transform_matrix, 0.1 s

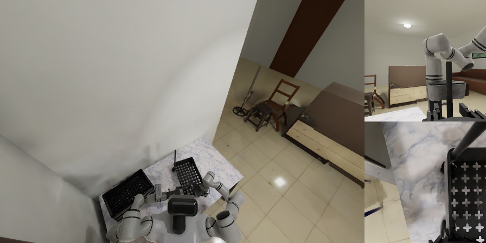R 272 -196 97, 0 0 -100, 93 36 0, 7. L 227 -39 265, 21 -98 1, -98 -21 0, 43. Camera -114 7 1340, 70 -1 -71, 1 -100 3
right matrix: -0.360 0.933 -0.003 0.272 0.933 0.360 0.004 -0.196 0.004 -0.001 -1.000 0.097; gripper: 0.007
left matrix: 0.000 -0.978 0.210 0.227 0.013 -0.210 -0.978 -0.039 1.000 0.003 0.013 0.265; gripper: 0.043

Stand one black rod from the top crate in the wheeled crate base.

right matrix: -0.202 0.979 -0.002 0.256 0.979 0.202 0.004 -0.197 0.005 -0.001 -1.000 0.097; gripper: 0.000
left matrix: -0.007 -0.978 0.209 0.244 0.011 -0.209 -0.978 -0.008 1.000 -0.004 0.012 0.273; gripper: 0.057
